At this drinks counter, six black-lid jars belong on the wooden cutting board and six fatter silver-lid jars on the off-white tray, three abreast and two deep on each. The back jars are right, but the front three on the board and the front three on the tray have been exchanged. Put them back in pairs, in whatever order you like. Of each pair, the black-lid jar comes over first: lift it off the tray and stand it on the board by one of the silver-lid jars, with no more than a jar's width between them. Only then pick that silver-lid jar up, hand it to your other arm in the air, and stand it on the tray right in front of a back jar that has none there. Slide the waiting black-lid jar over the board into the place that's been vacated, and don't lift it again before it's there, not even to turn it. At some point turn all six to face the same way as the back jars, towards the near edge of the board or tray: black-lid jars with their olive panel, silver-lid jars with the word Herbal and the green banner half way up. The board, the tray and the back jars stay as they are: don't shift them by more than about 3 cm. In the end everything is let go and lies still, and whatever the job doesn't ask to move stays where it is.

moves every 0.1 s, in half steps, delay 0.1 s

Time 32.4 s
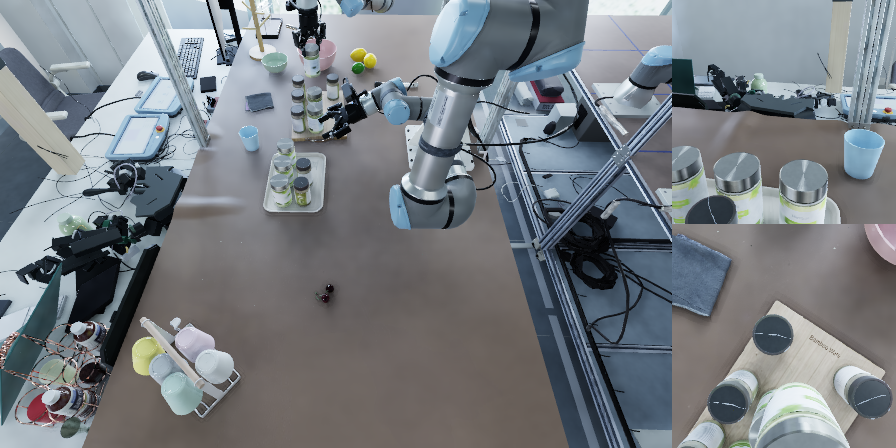C555 R476689593500600500581500559065 L486710502411542483481500598087

R499482470500508500490
R499484472500506500490
R499486474500506500490
R499486476
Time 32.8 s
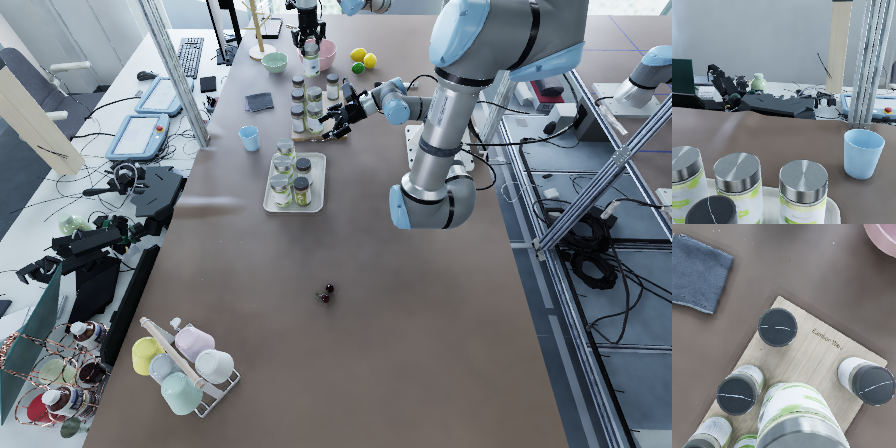C555 R476686589500600500583500556065 L486710502411542483481500598087

R499488478500506500490
R499490480
R499490482
R499492484500504500490
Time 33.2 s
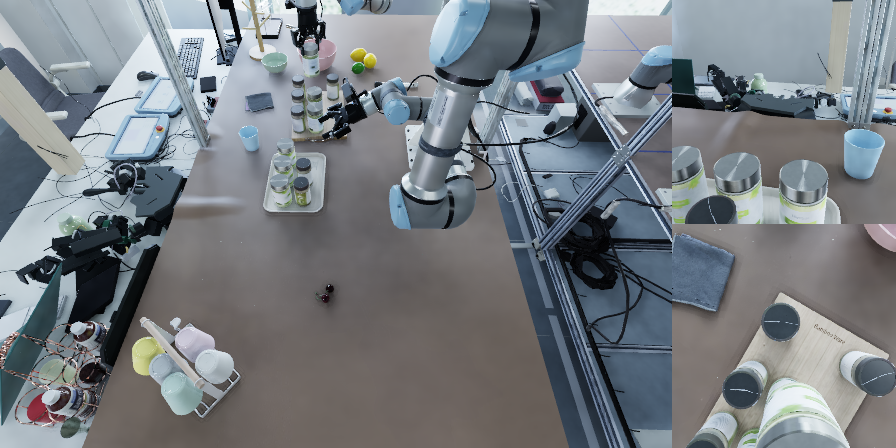C555 R476684587500600500584500554065 L486710502411542483481500598087

R499492484
R501494486
R501494486500504500490
R502494488
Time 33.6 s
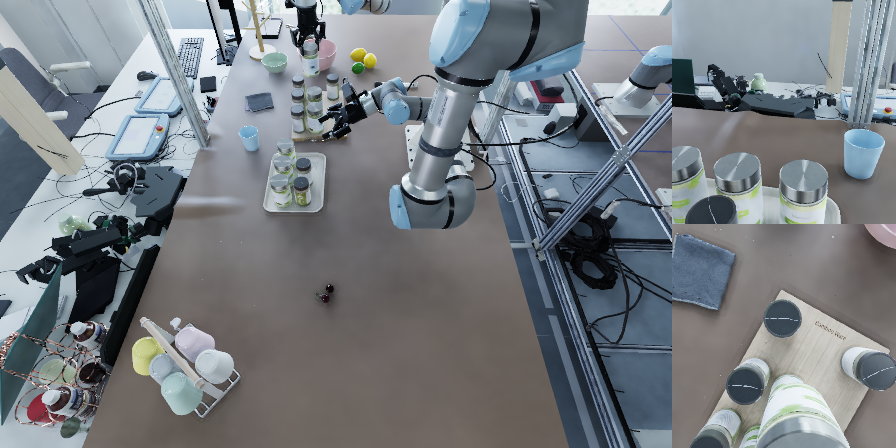C555 R476683585500600500585500553065 L486710502411542483481500598087

R500494488
R500496490
R500496490
R500496490
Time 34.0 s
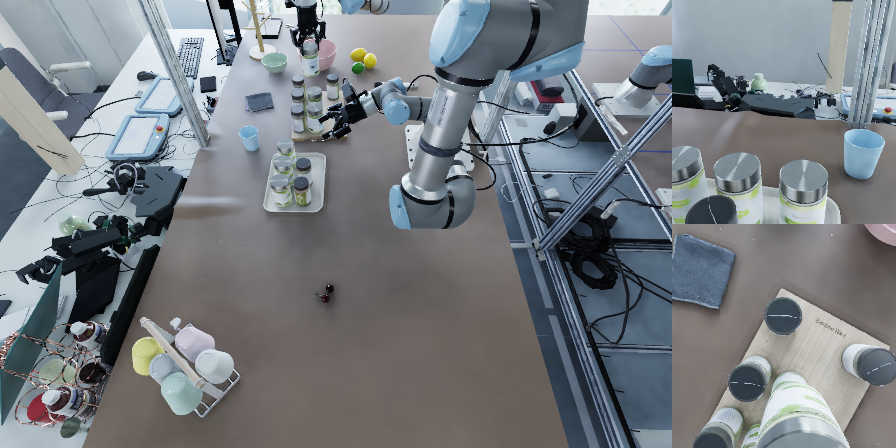C555 R476683584500600500586500552065 L486710502411542483481500598087

R500496490500502500490
R500496490
R500496490
R500496490
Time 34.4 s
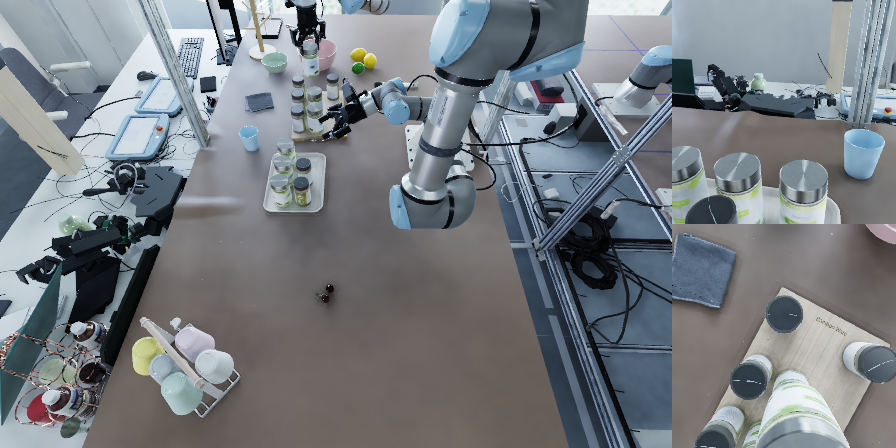C555 R476682583500600500586500551065 L486710502411542483481500598087

R500496492500502500490
R500496492
R500498492
R500498494
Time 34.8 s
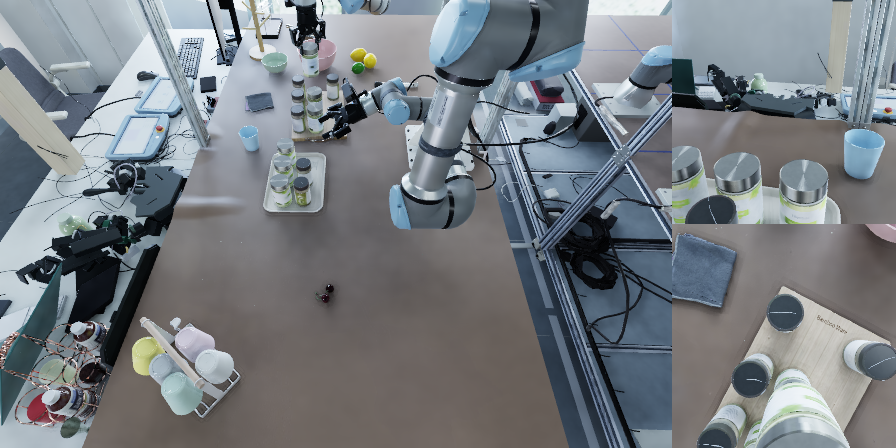C555 R476682582500600500586500551065 L486710502411542483481500598087

R500500496
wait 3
R500502496500502500490
R498504488500506500490
R493506478500512500490
R489510464500520500490
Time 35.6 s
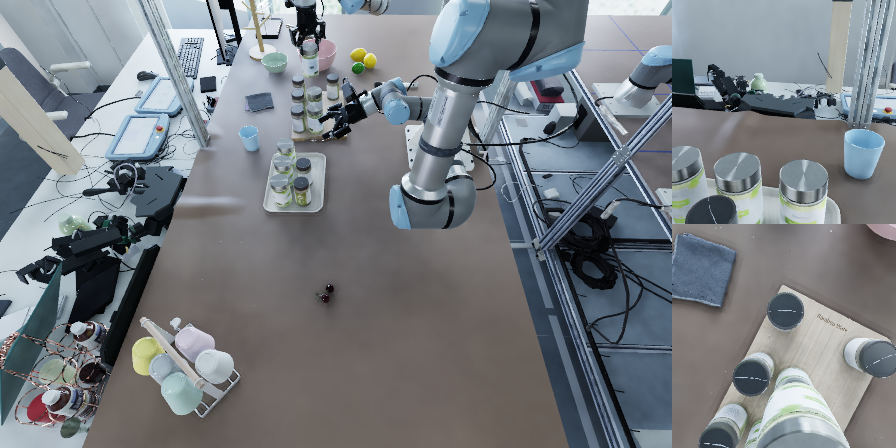C555 R476682581500600500587500549065 L486710502411542483481500598087

R484516451500528500490
R479520435500536500490
R477524421500544500490
R474528407502550500490
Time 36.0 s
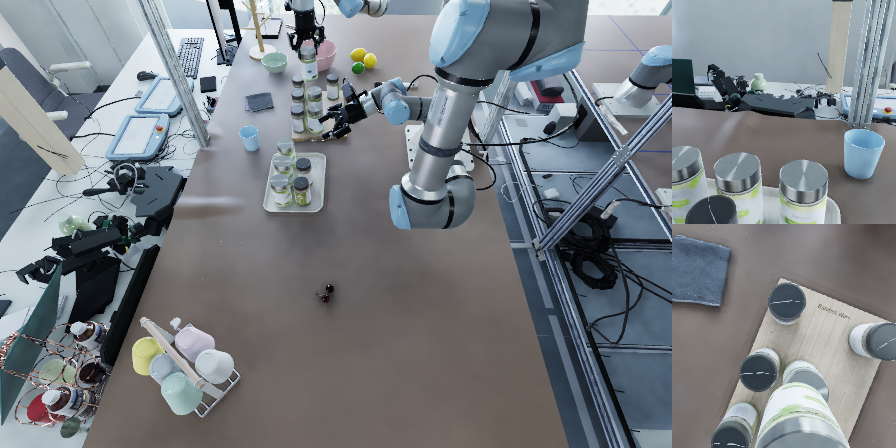C555 R474683576500600500592500540065 L486710502411542483481500598087

R474530393502556500490
R475532383502562500490
R477532373500566500490
R478534365500570500490
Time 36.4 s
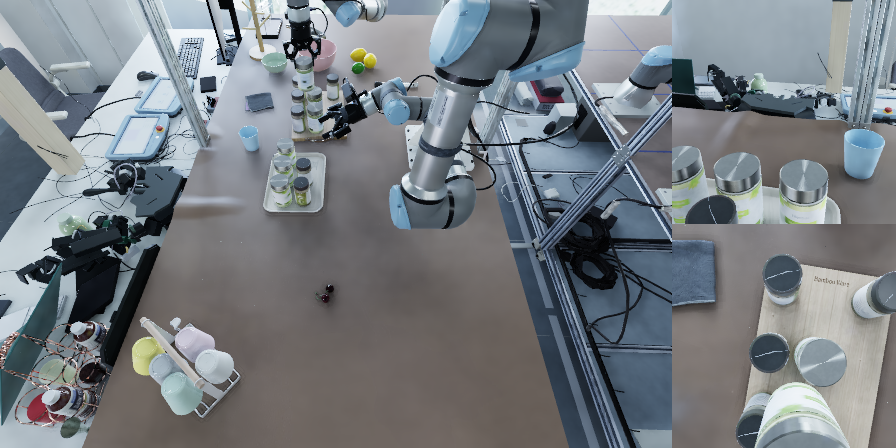C555 R471687564501600501598499518065 L486710502411542483481500598087

R482532359500574502490
R488532352500576502490
R492530350500578502490
R498530348500578502490
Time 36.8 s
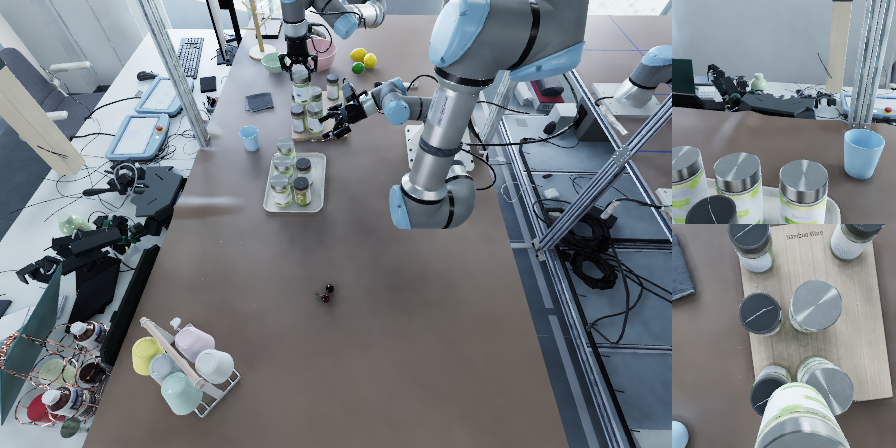C555 R469691547500600501599500487065 L486710502411542483481500598087

R502526350500576500490
R506524352500574500490
R510522357498572500490
R514518363498570500490
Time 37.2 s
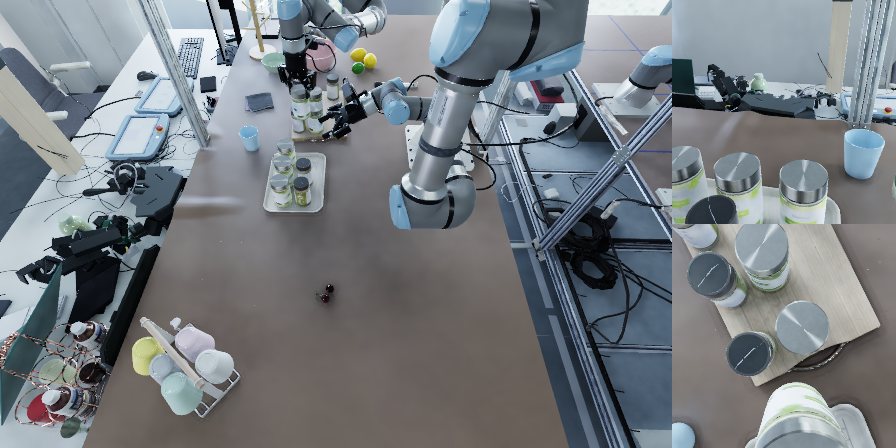C555 R469694531500600501592500460065 L486710502411542483481500598087

R517516371498566502490
R517512381498562502490
R518510393500556500490
R518508405500548500490
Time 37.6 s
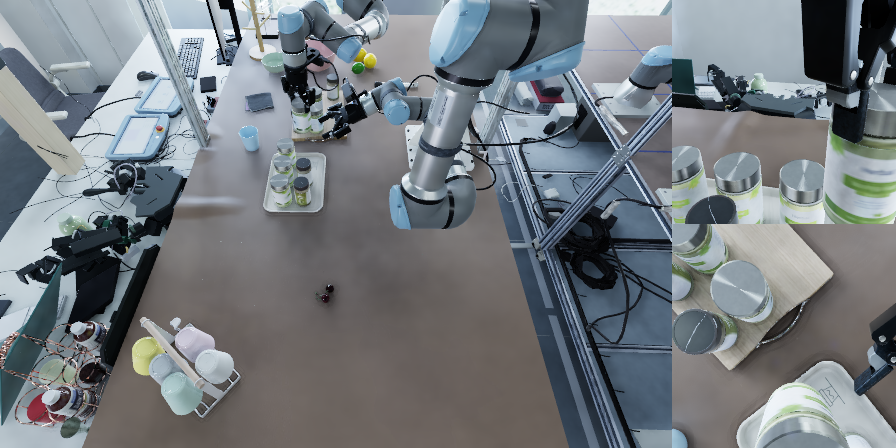C555 R471697513500600500574500433065 L486710502411542483481500598087

R517506419500540500490
R513504435500532500490
R510502454498524500490
R507502472498514500490
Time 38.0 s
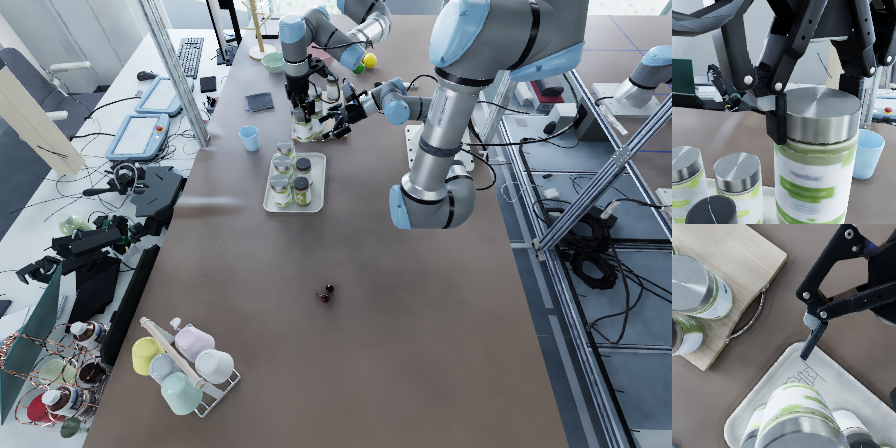C555 R473698503500600501561500421065 L486710502411542483481500598087

R503500484498508500490
R502500492
R500498496
hold
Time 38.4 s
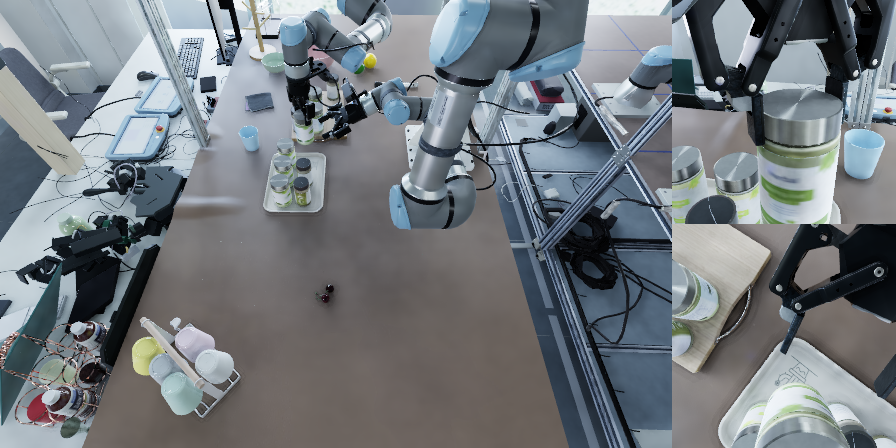C555 R473698501500600500557500418065 L486710502411542483481500598087

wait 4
L488500498
L476500495
L464500493
L456500490
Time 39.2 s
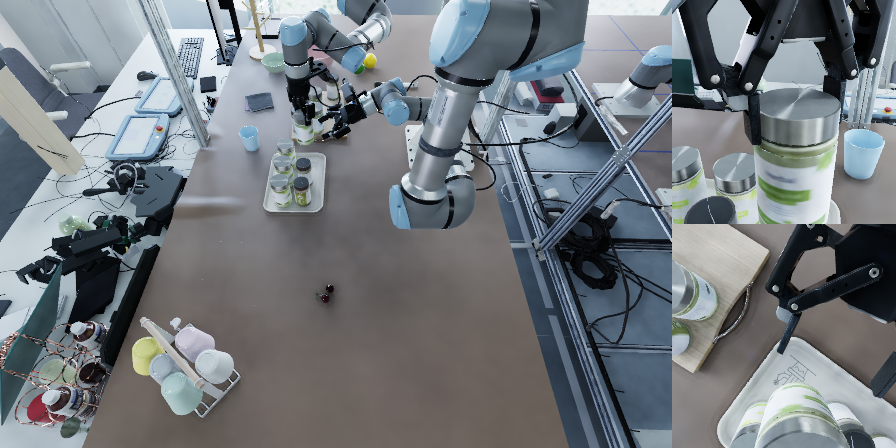C555 R473698500500600500557499418065 L485710502411542483481500598087

L460500492
L460502492
L458502492
L454502490
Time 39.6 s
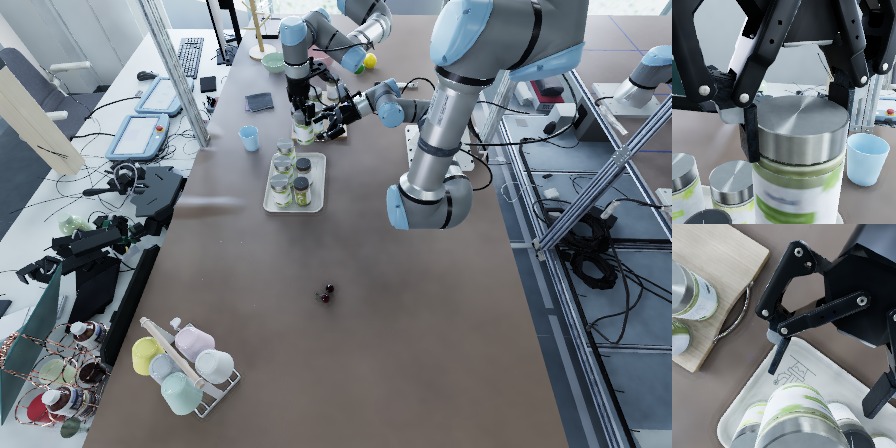C555 R473698500500600500557499418065 L480710501411542483481500598087

L452500490
L458500492
L464498493
L470498495
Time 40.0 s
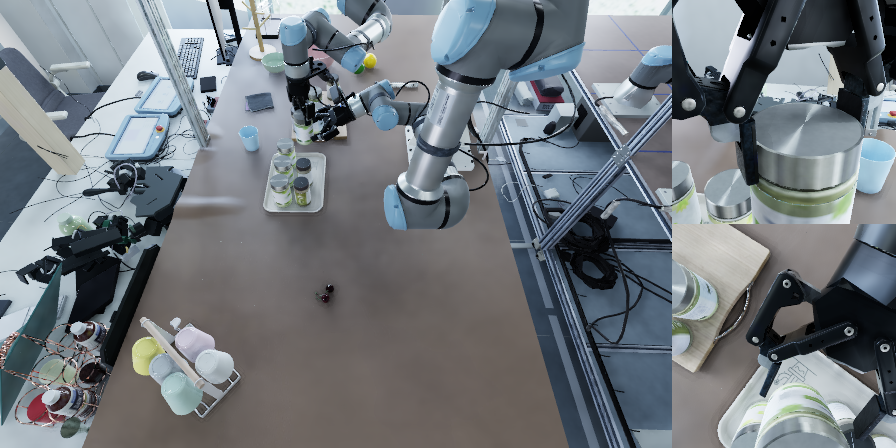C555 R473698500500600500557500418065 L475711500411542483481500598087

L478498497
L482498497
L488498498500498500460
L492498500500498500460
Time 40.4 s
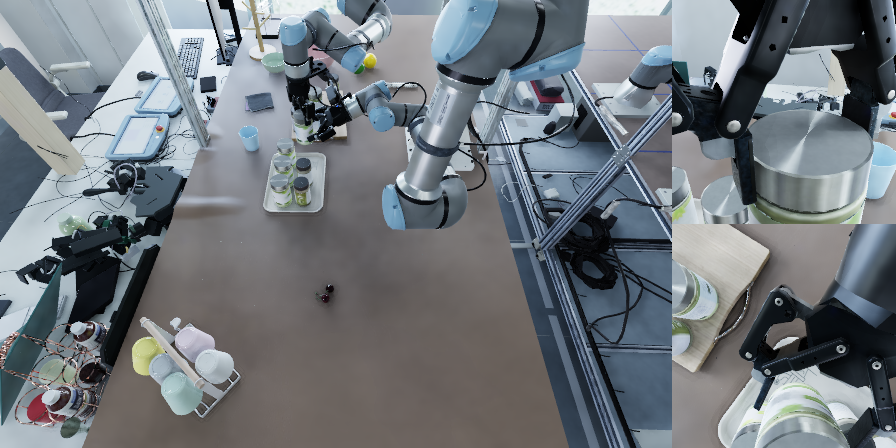C555 R473698500500600500557500418065 L472711500411542483481500598087

L496498500500498500460
hold
L500498500500500500460
L500500498498500500460
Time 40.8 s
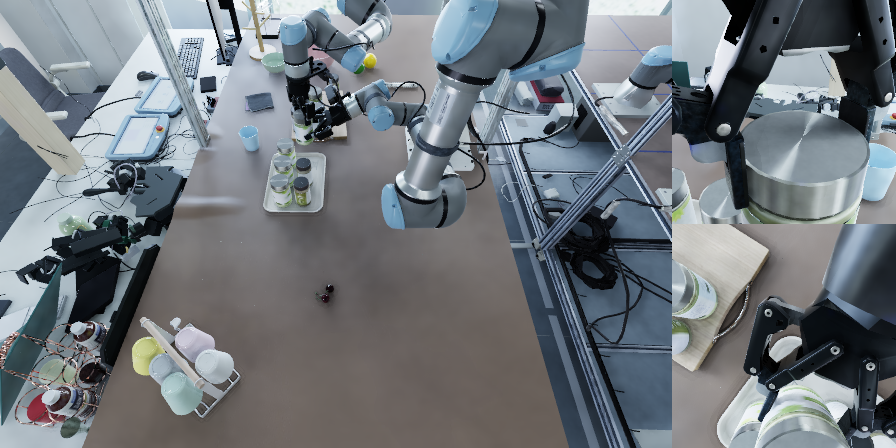C555 R473697500500600499557499418066 L472711500411542483481500598066

R500504502502500500515 L500500498500500500460
R500504502502500500515 L500500498500500500460
R500504502502500500515
R500504502502500500515
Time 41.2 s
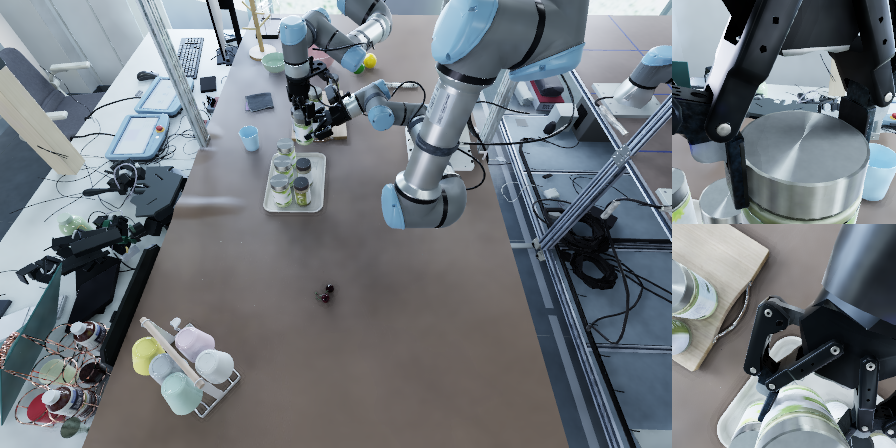C555 R473697500500600499557499418067 L472711500411542483481500598066

R502504502502500500512
R502502500
hold
hold
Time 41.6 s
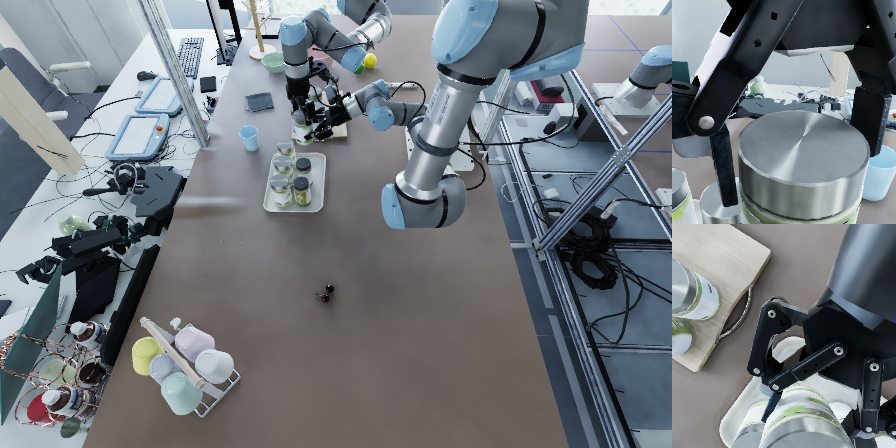C555 R473698500500600500557500418080 L472711500411542483481500598066

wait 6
R500488500 L500504500498498500490
R500476500 L500510500498496500490
R500464500 L500514500498494500490
R498454500 L500516500500492500490
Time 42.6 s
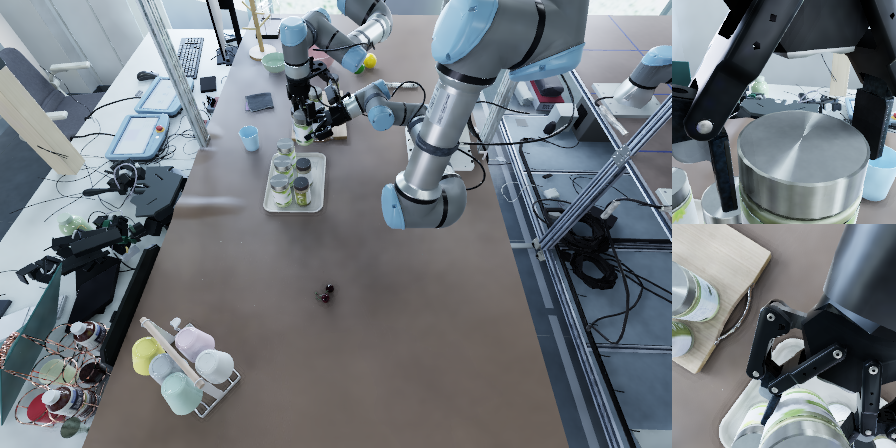C555 R474697500500600501557500418080 L472711499411542482480500598066

R496448500 L500518502500490500490
R502452510498484500500 L502524502500486500490
R509456518498470500500 L502532502500484500490
R509468518498468500500 L502528502500486498490
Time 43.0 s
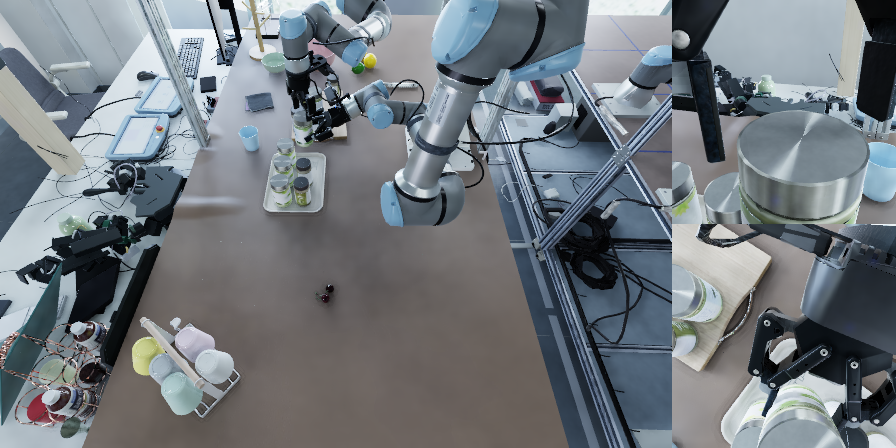C555 R474692500501600501559500419080 L471713499412542478476500597066

R511474526500460500500 L502532502500484498490
R513478529500454500500 L504536502500482498490
R511482526500460500500 L502530502500486500490
R513480529500454502460 L502532500500484500490
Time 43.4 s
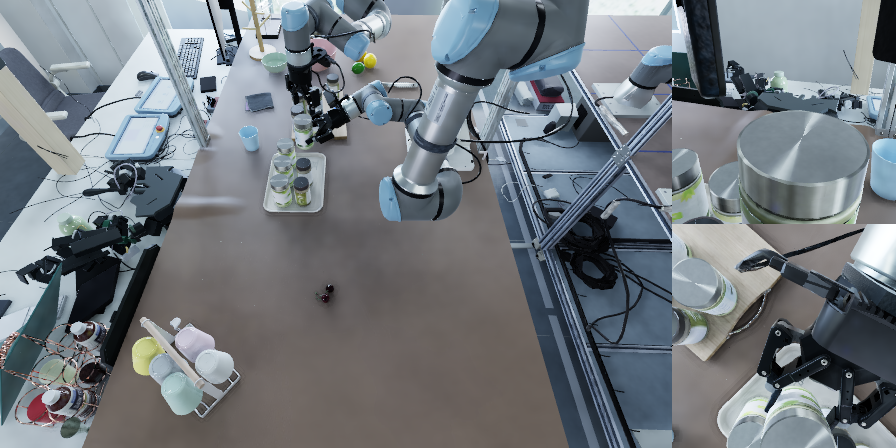C555 R476688502501600500571500430080 L471716499414542472470500595066

R515480531500450502460 L502534500500482500490
R511484528500460502460 L502528502500484500490
R513482529500454500490 L502532502500488500490
R515480531500452500470 L502534502498494500490
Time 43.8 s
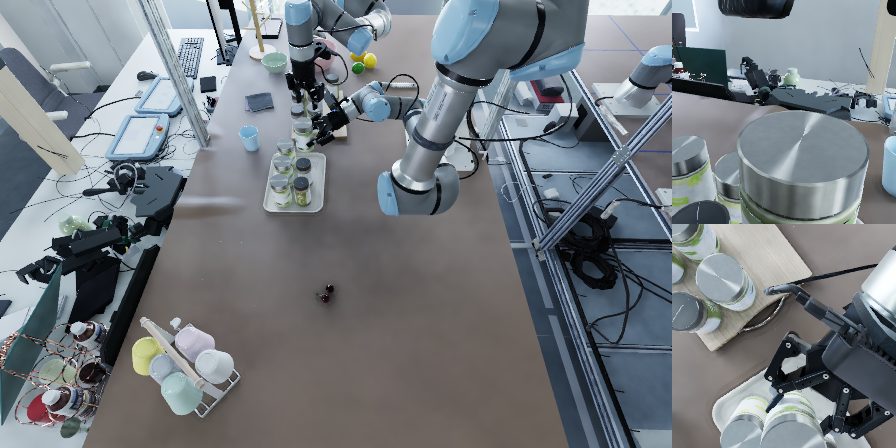C555 R478686505500600500583500445059 L472720499416542467463500593066

R511484526500460500484 L502528500
R513480529500454500500 L502532502
R515480531500450500500 L502536502
R511482526500460500500 L502530504
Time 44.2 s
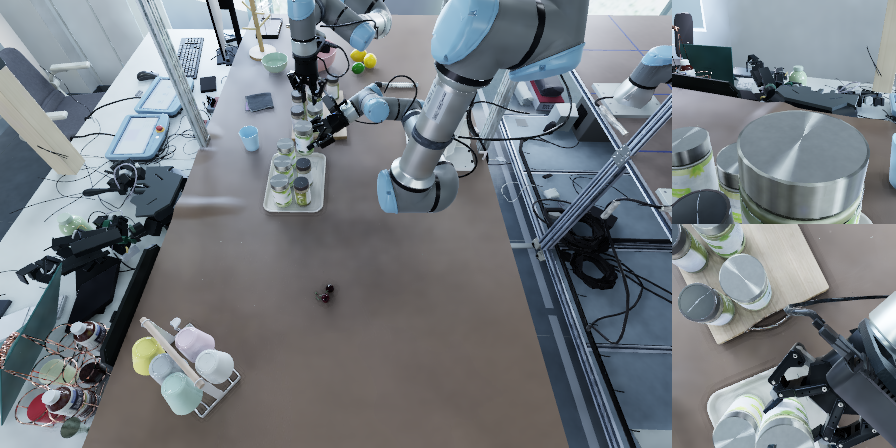C555 R480684508500600500592500461036 L471723499416542465461500592066

R515482529500454500500 L502532504
R515480529500452500500 L502534504
R513484525500460500500 L504528504
R513482529500454500500 L504532502
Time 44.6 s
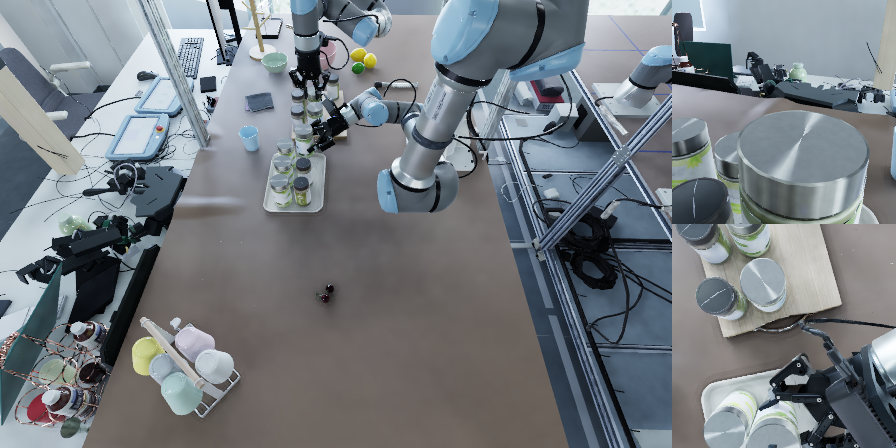C555 R482682511500600500598500480036 L471727499416542465461500592066

R515480531500450500500 L504534502
R513482525500460500500 L502530502
R515480529500456500500 L502532504
R515480529500452500500 L502534504
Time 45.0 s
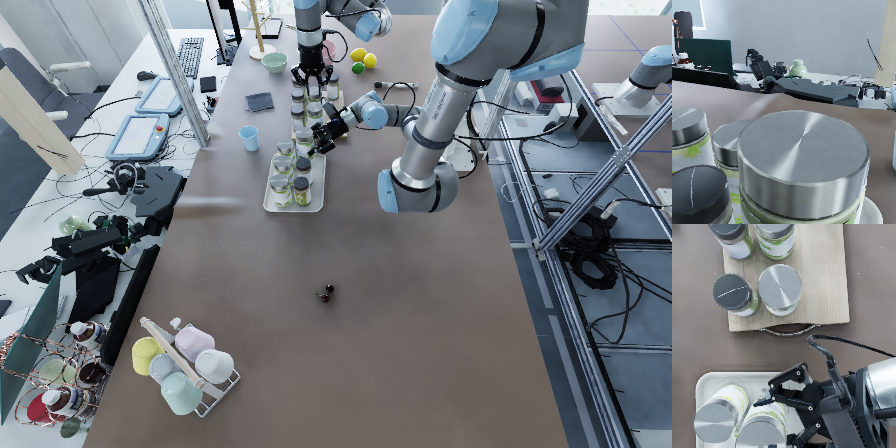C555 R484680514501600500600499499036 L471731499416542465461500592066

R513484525500460502500 L502530504
R513482529500454502500 L502532504
R515480531500450502500 L504536504
R511484528500460500500 L504530504
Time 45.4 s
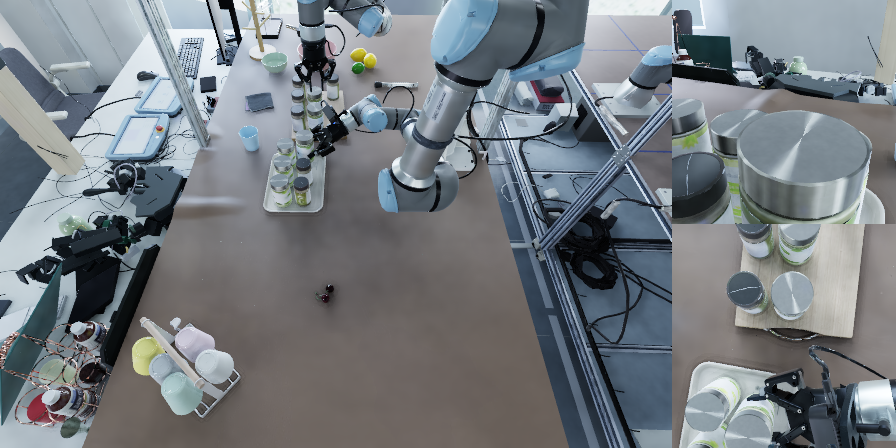C555 R486677516500600500598500518036 L471734499416542465461500592066

R513480529500454500500 L504532502
R515480529500450500500 L502534502
R513482525500460500500 L502528502
R515482527500454500500 L502532504
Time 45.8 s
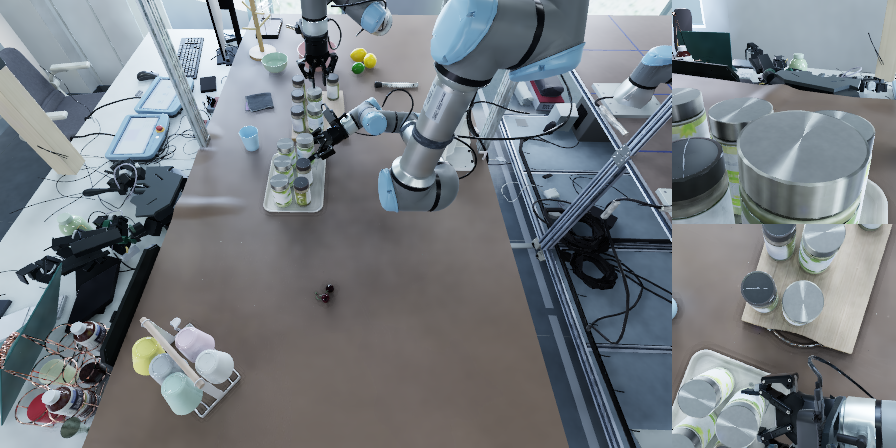C555 R488675519500600500593500536036 L471738499416542465461500592066

R515480529500452500500 L502534504
R513484525500460500500 L502530504
R515482529500454500500 L504528504
R515480531500450500500 L504524504
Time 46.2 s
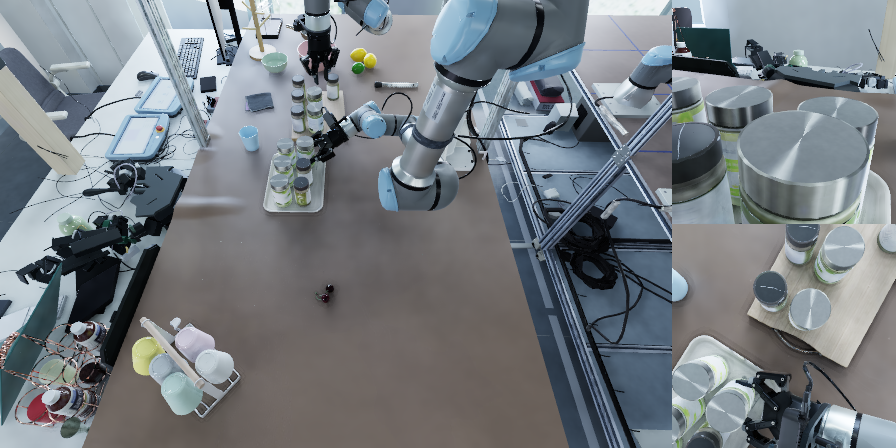C555 R490673522500600500585500553036 L471741499416542465461500592066

R513482525500460500500 L504518504
R515480529500454500500 L502516502
R515480529500452500500 L502512502
R513482525500460502500 L502510502
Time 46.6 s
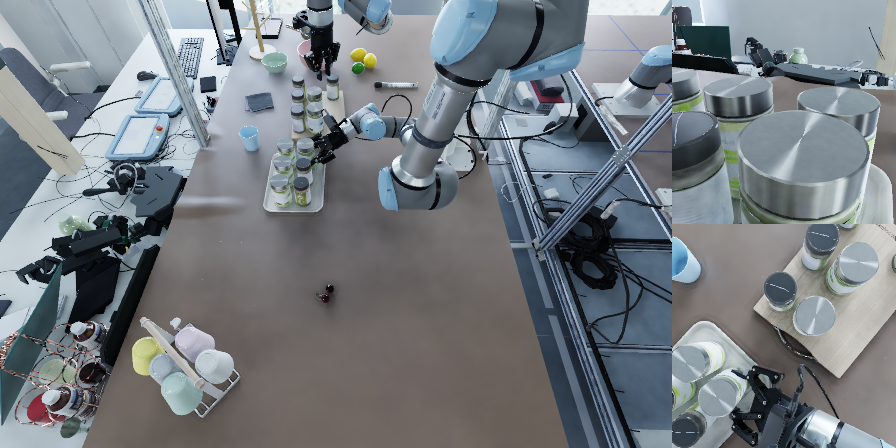C555 R492671525501600500573500568036 L471744499416542465461500592066

R515482527500454502500 L502508504500500500514
R515480531500450502500 L504506504500500500513
R513484525500460500500 L504504504500500500513
R513482529500454500500 L504504504500500500513
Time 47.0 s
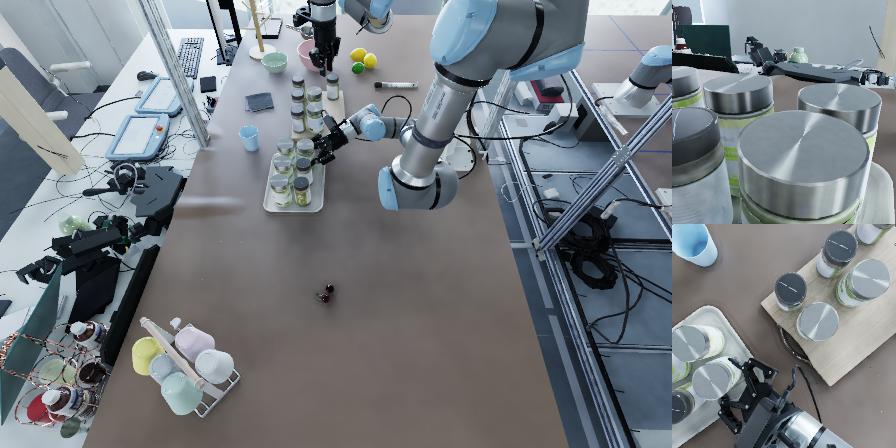C555 R494669528500600500558500581036 L471744499416542465461500592066

R515480531500452500500 L502502502500500500513
R513482525500460500500
R511484524500462500500 L502490500
R511486522500466500500 L500476500
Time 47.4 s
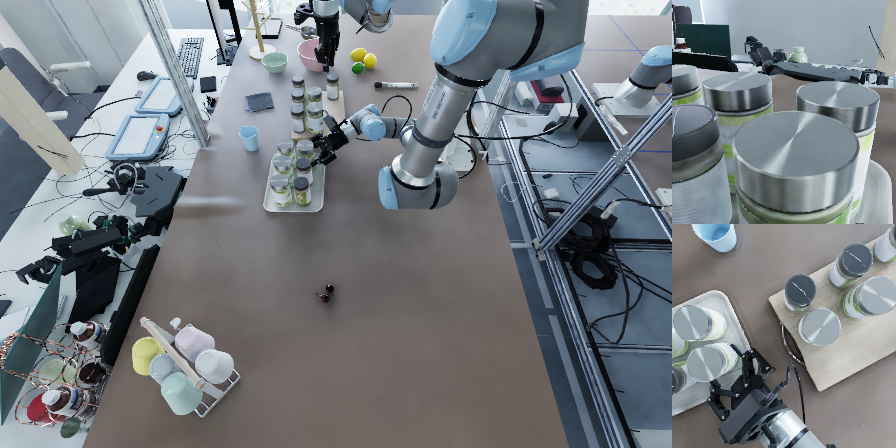C555 R496666531500600500542500591036 L472745499416542465461500592079

R511486522500468500500 L500464500
R511486522500468500500 L500456500
R507490518500476500500 L498462496
R507490516500478500500 L498460496
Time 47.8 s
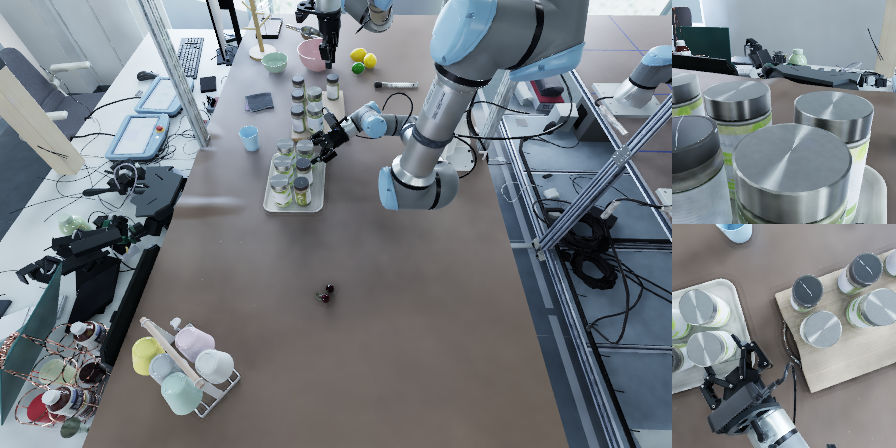C555 R498665533500600500529500596036 L472741500416542465461500592079

R505492516500480500500 L496458494
R505492516500480500500 L496454494
R505490516500480500500 L496452494
R505490516500480502500 L496452494
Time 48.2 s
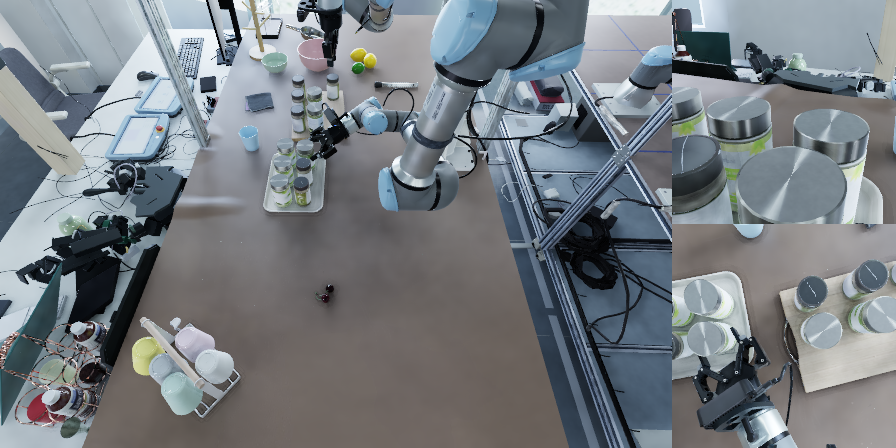C555 R499664534501600500520500598036 L472737500416542465461500592079

R505492514500480502500 L498454494
R505492514500482502500 L498458496
R504494512500484500500 L498460496
R504494512500486500500 L496464496
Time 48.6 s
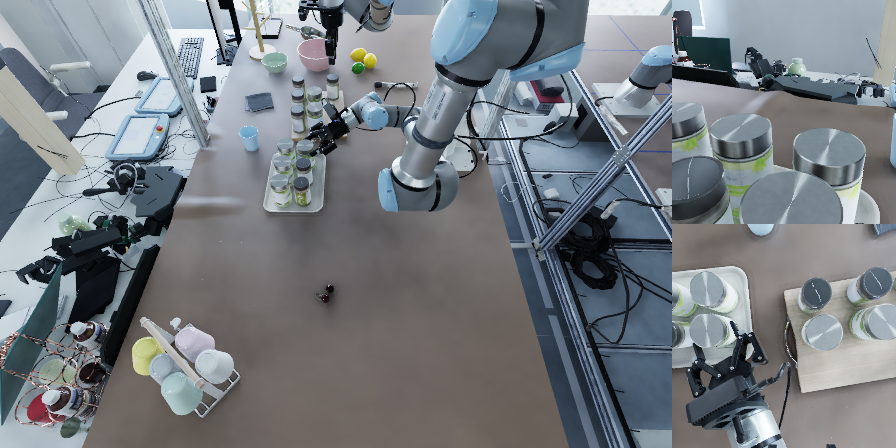C555 R499663535500600500512500599036 L472731500416542465461500592079

R504494512500488500500 L496466494
R502494510500488500500 L496470494
R502494510500490500500 L496472494
R500496510500490500500 L498476494
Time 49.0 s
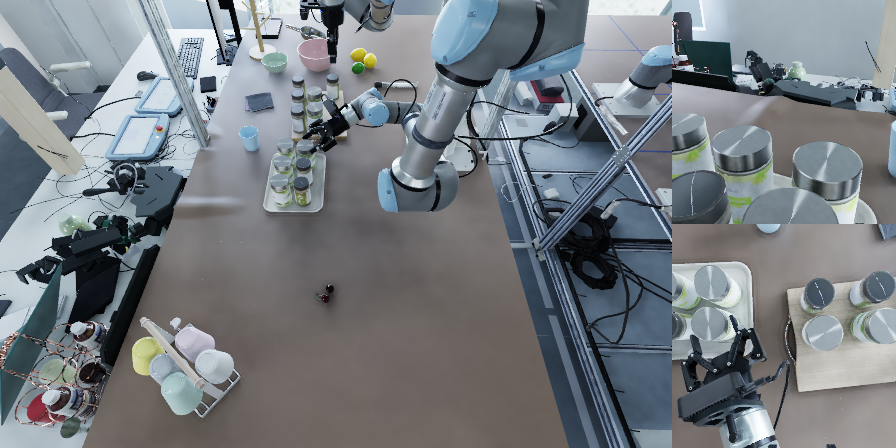C555 R500662536500600500506500600036 L472728500416542465461500592079

R500496510500492500500 L498478494
R500496508500492500500 L498480496
R500496508500494500500 L498482496
R500498508500494500500 L496484496
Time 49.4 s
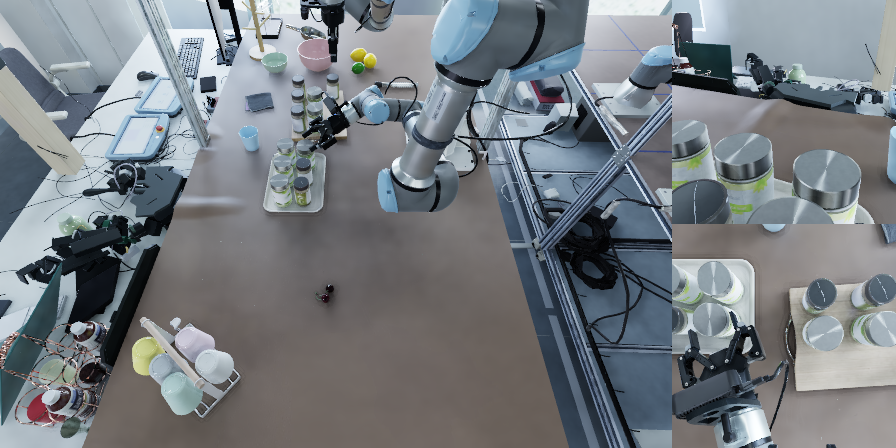C555 R501662537500600500502500600036 L472725500416542465461500592079

R500498508 L496484496
R500498506502494500500 L496486496
R500498506 L496486496
R500498506 L498486496
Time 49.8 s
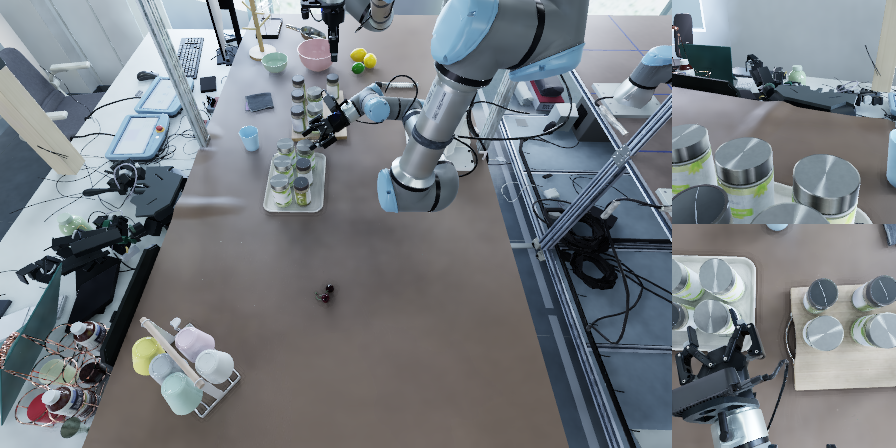C555 R501661537501600500499500600036 L472723500416542465461500592079

R500496504500496502500 L498488496
R500496504 L498488496
R500496502 L496488496
R500498502500496500500 L496488496
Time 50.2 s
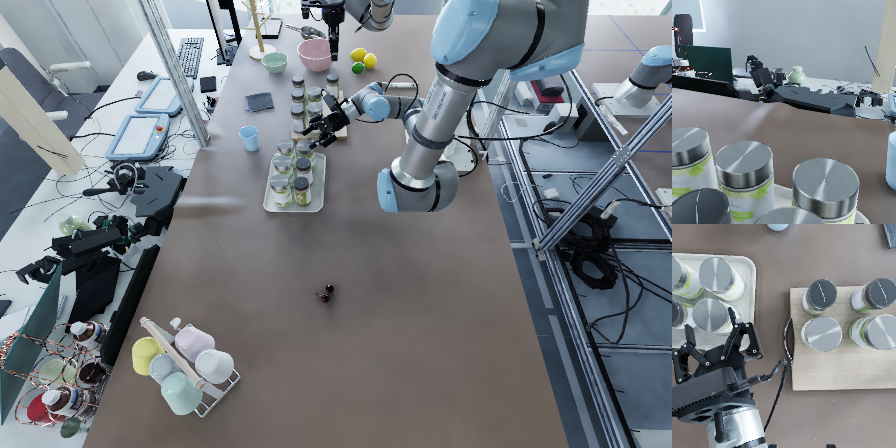C555 R501661538500600500498500600036 L472722500416542465461500592079

R500500504 L496490494
L496490496
R500500504500496500500 L498490496
L498490496
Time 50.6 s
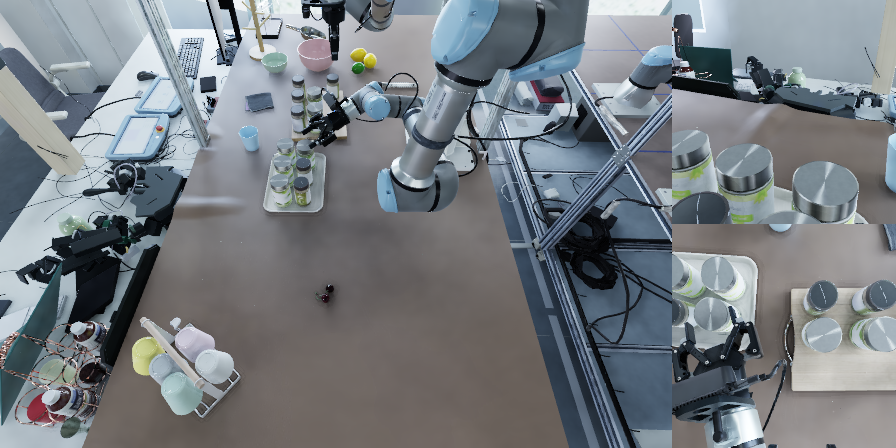C555 R501661538500600500496500600036 L472721500416542465461500592079

L498490496
L498492496
L496494496
L496494496
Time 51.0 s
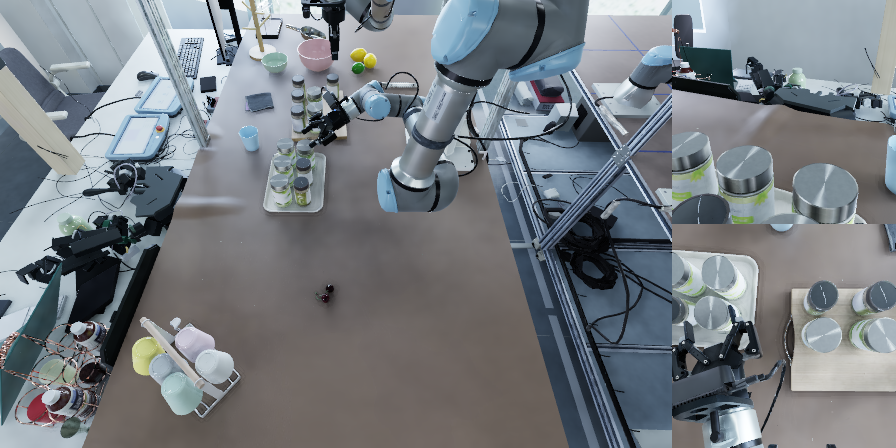C555 R501661538500600500495500600036 L472720500416542465461500592079

L496496496
L498496496
L498498496
hold
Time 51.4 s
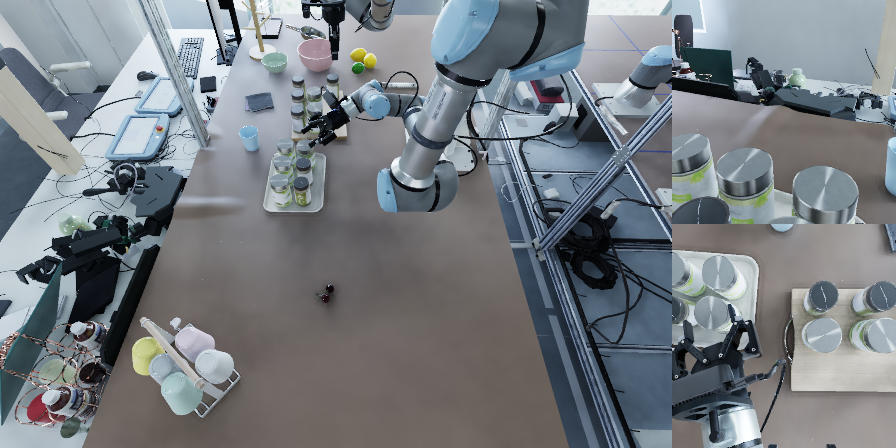C555 R501661538500600500495500600036 L472720500416542465461500592079

hold
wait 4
R500508502
R494530508502498502500
R487566521504498508500
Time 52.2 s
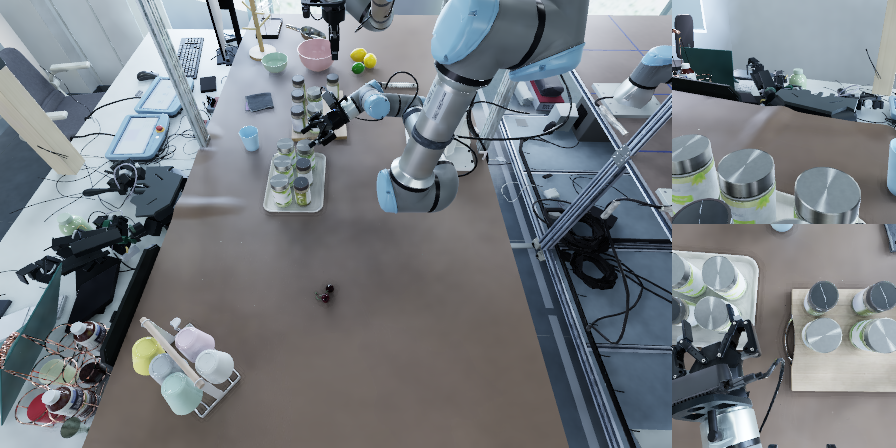C555 R501661538500600500495500600036 L472720499416542465461500592079

R481610535506496512500
R478652549507496518500
R479688565507496524500
R483716583507496530500
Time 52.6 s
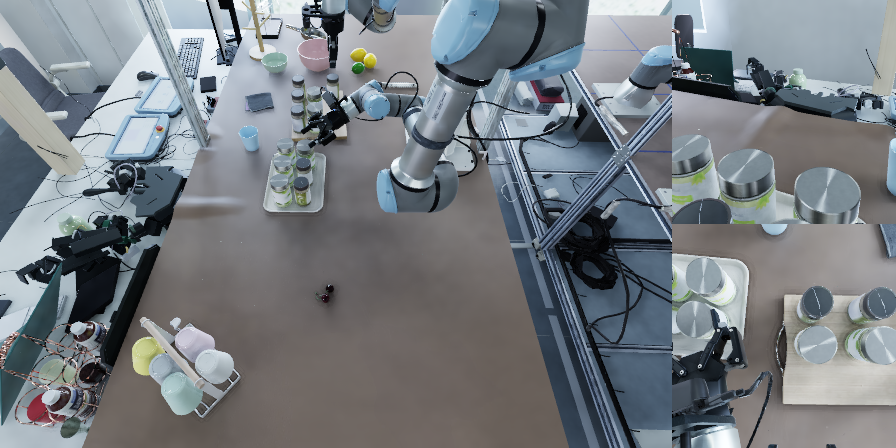C555 R498672542495600502494497600036 L472720499416542465461500592079

R492736600507494534500
R499684582505496528500
R510686594503496530500
R520684609501496532500
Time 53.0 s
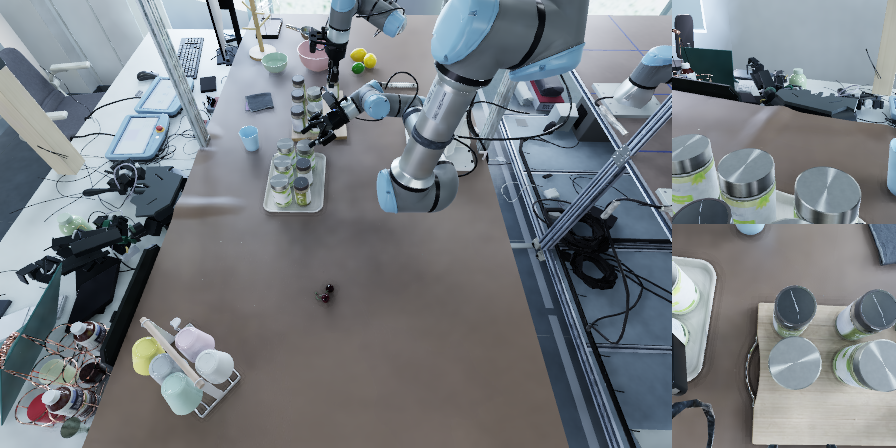C555 R496698552483598505493493600036 L472720499416542465461500592079

R533692631500496538500
R546688650498496540500
R557672664496496542500
R565644673492498542500
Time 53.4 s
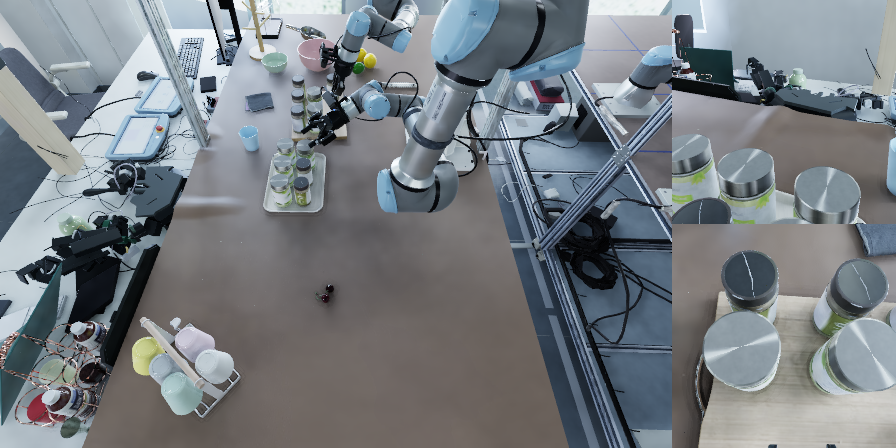C555 R499721567468595505492492599036 L472720500416542465461500592079

R569612675490498542500
R569580671488500541500
R567550663487500537500
R560526648487500533500
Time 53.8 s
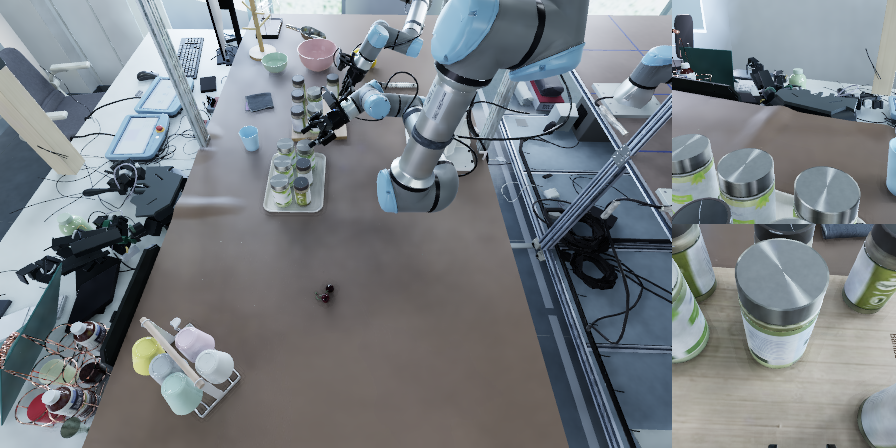C555 R507736588452588502493494600036 L472720500416542465461500592079

R551510630487500529500
R540498604489500522500
R529494577491500516500
R520494547494500510500
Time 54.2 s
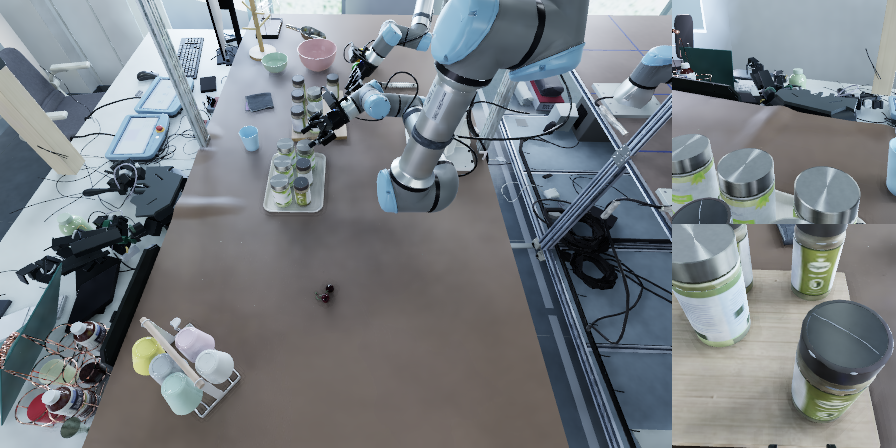C555 R513739604441581498493498600036 L472720500416542465461500592079

R513496527496500506500
R509498514
R504498506
hold
